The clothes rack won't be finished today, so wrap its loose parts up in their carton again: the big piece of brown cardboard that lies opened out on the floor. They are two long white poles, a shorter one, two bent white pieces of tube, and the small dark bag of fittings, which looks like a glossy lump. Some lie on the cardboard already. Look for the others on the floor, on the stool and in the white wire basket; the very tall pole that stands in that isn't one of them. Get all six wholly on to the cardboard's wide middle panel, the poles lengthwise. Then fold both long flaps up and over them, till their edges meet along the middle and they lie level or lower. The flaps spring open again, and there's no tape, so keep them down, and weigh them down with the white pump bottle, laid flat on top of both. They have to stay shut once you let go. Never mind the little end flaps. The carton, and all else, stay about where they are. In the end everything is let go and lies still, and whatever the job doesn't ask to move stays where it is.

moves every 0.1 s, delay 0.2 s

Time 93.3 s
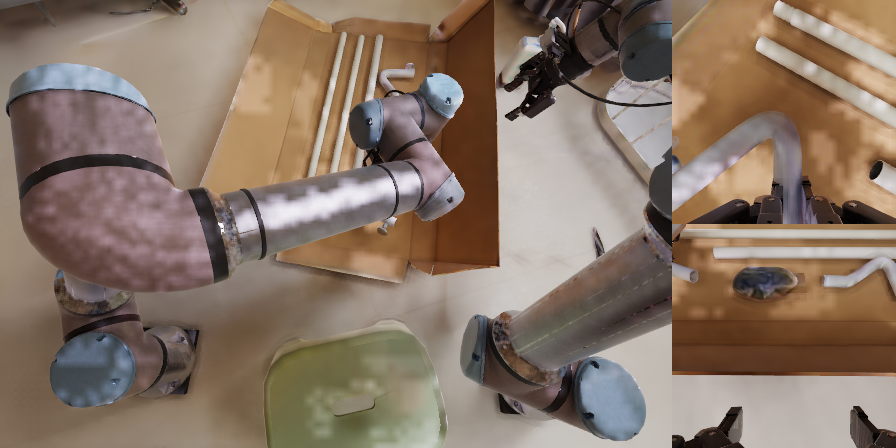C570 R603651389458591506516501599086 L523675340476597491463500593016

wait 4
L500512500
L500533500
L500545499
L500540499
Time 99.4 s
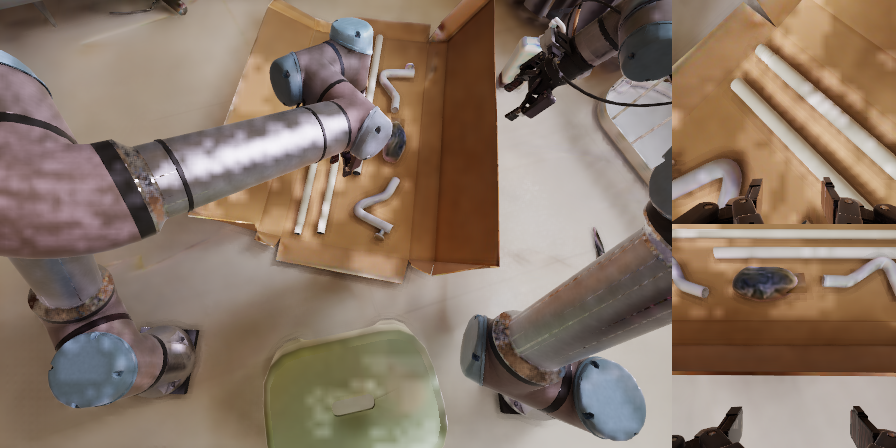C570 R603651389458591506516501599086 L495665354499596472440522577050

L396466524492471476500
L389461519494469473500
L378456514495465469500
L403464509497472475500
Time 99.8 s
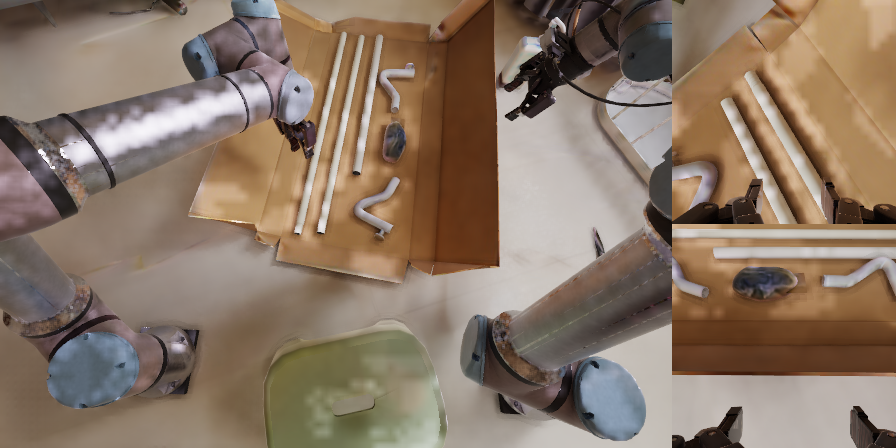C570 R603651389458591506516501599086 L473659360521592467430538561050

L403462504499472475500
L409462499501474476500
L412462495502475476500
L422465493503477479500
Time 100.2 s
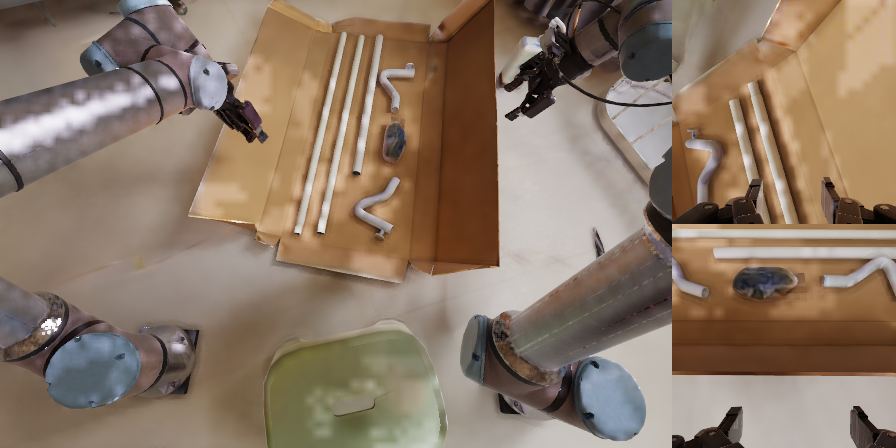C570 R603651389458591506516501599086 L445649363551582475428557539050

L440472492503482483500
L460481494502488489500
L477488496502493494500
L488494498501497497500
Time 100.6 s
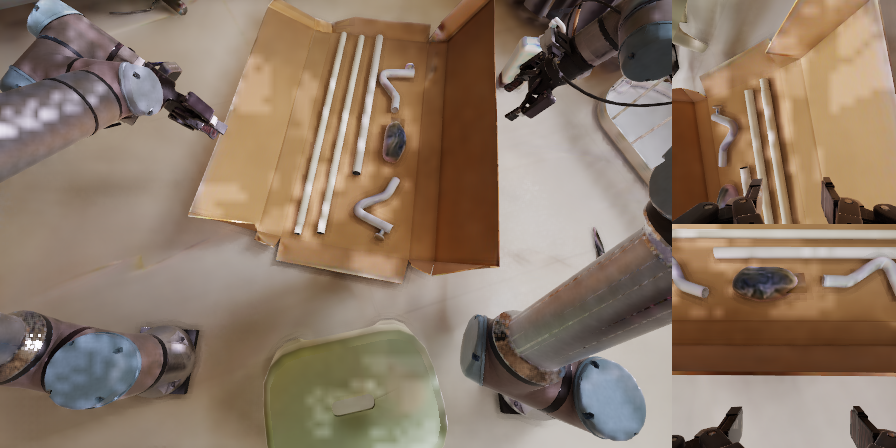C570 R603651389458591506516501599086 L427641361568572488432568528050

L494496499
L497498499
hold
hold
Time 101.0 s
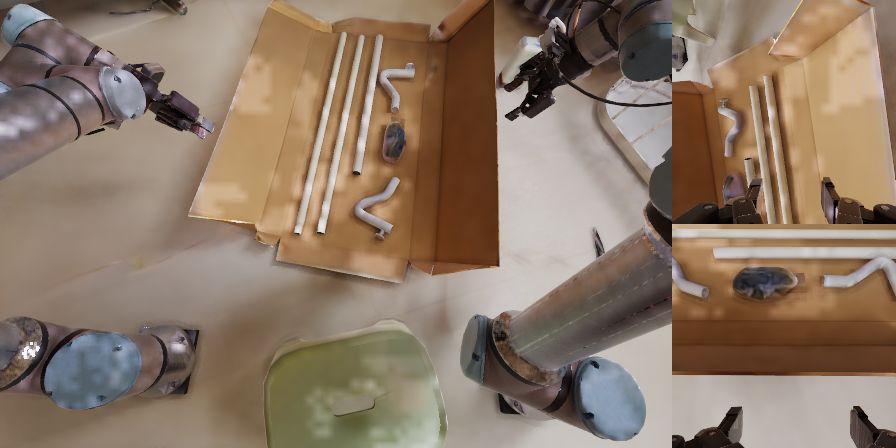C570 R603651389458591506516501599086 L424640361570571490433570526050

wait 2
L488516504497497495500
L458550511492490484500
L426581515489482472500
L432574513491483475500
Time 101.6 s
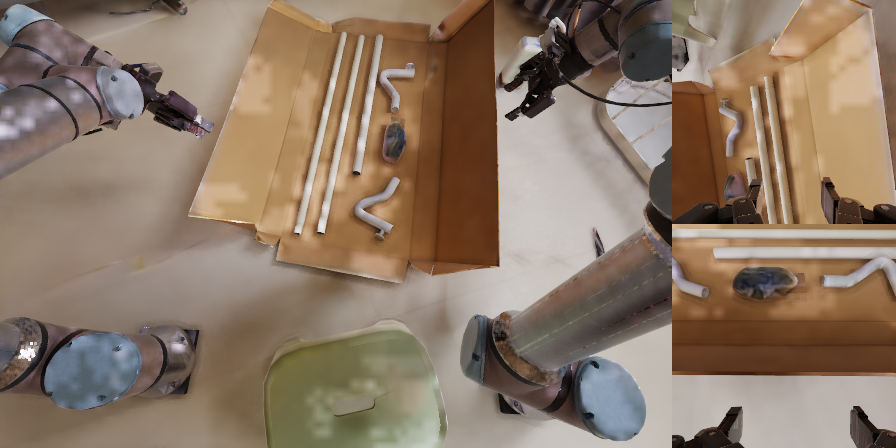C570 R603651389458591506516501599086 L422641361572569490435571525050

L431571510493482475500
L452548506496487483500
L469531503498491489500
L483518502499495494500
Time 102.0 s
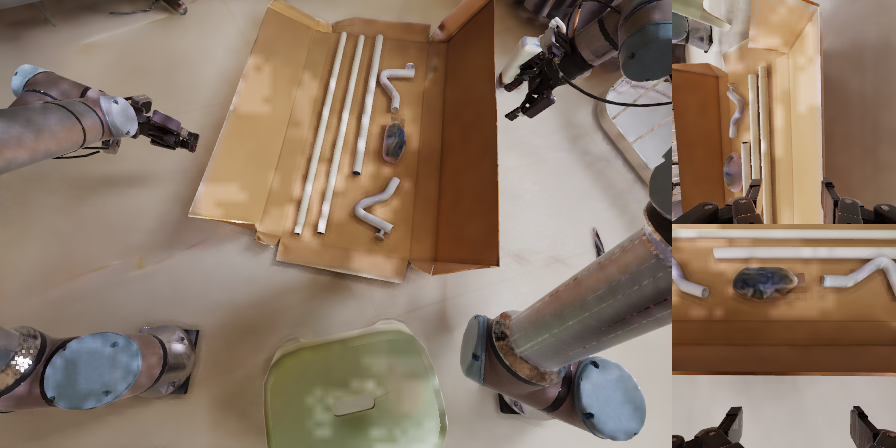C570 R603651389458591506516501599086 L406659364586552497449585510050

L492509501499498497500
L496505500
L498503500
hold
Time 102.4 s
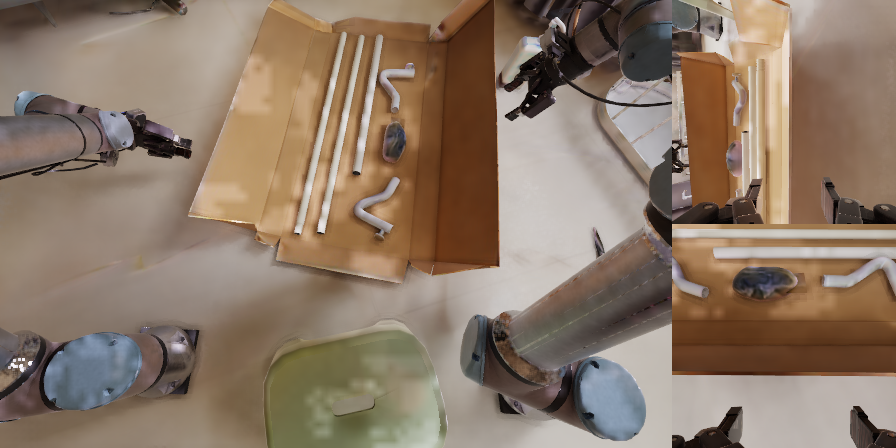C570 R603651389458591506516501599086 L402663364588547500453588508050

hold
hold
hold
hold
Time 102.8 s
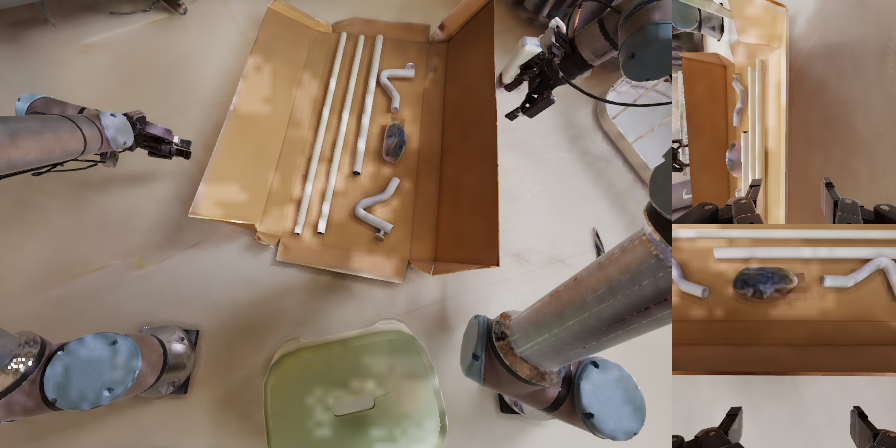C570 R603651389458591506516501599086 L401663364588547499453588507050

hold
L521510499497506503500
L557529496492516510500
L575538492489522514500
L566534493490519512500
L547524494493514509500
L527514496496508505500
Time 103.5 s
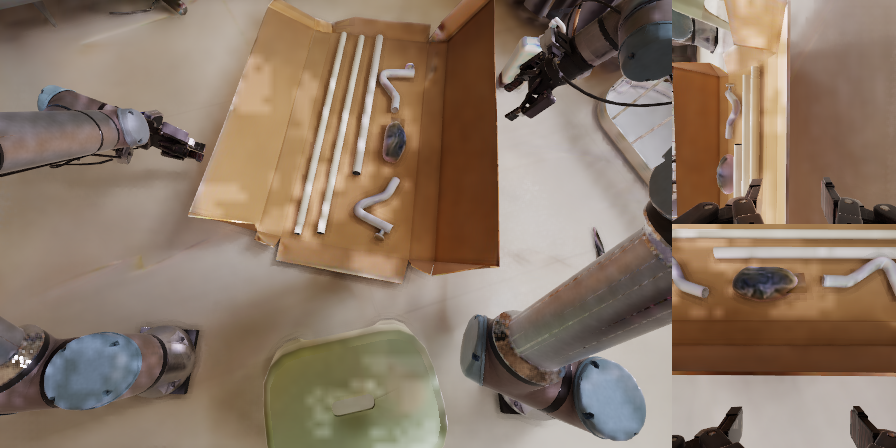C570 R603651389458591506516501599086 L413669363584553486448585508050

L513507497498504503500
L506504498
L503502499
hold
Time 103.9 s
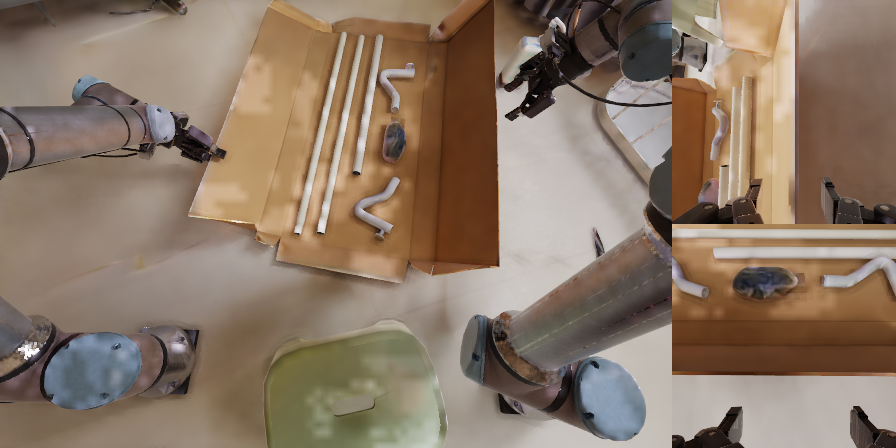C570 R603651389458591506516501599086 L420672363580556478445583509050

hold
hold
hold
hold
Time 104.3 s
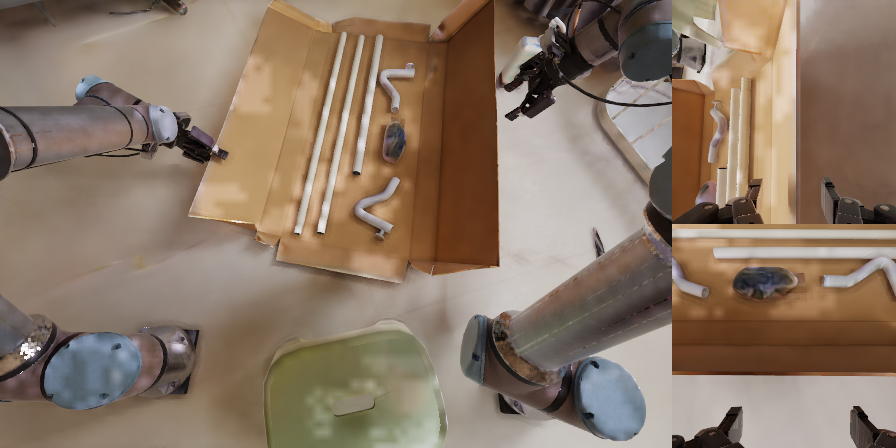C570 R603651389458591506516501599086 L420673362580556478444583509050

R494501501500500500460 L501494500
R488501502500500500460 L504489499
R483502503500500500460 L506483499
R478502504 L508479498
R477502504500500500460 L510477498
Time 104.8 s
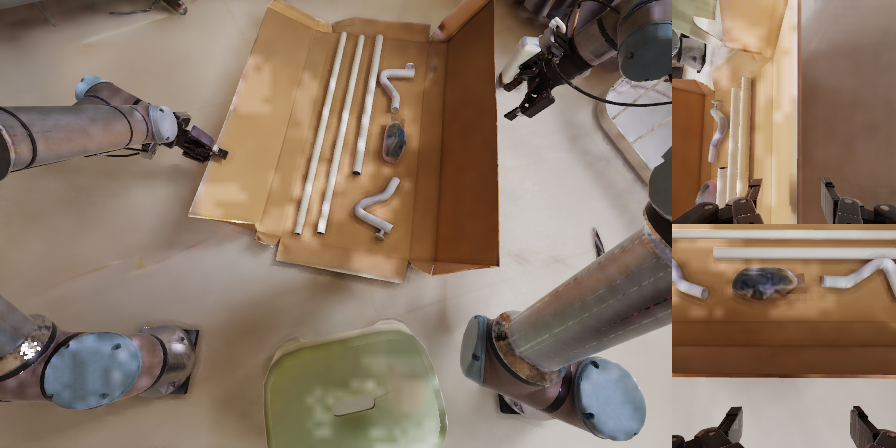C570 R602651389458591506516500599079 L421672363580556478444583509050

R476502504500500500460 L510477497
R476501504500500500460 L511476497
R476501504500500500460 L511476497
R476497504500500500466 L511477497501500500500
